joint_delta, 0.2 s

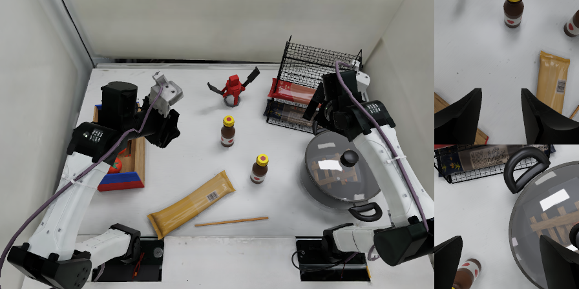R joints 16 75 83 -58 24 36, 319 -265 257, 66 -23 -71, -43 -89 -11, 77. L joints -19 64 78 -51 21 17, 266 162 295, 58 -59 -57, -72 -70 -1, 40. Camera -155 46 951, 49 -1 -87, 0 -100 1

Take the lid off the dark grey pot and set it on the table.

R462482468436509528501 L504505505487510505499
